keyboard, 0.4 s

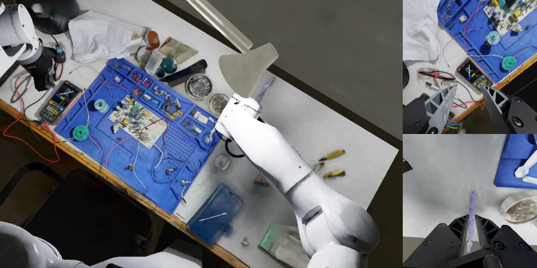R 138 934 298, 20 92 33, -85 0 52, 11. L -422 847 376, -5 100 -1, 22 0 -98, 44. Camera 965, 0 97 25, 100 0 0

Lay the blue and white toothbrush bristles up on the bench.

R> d3 f18 w4 k2 q1 j2 x11
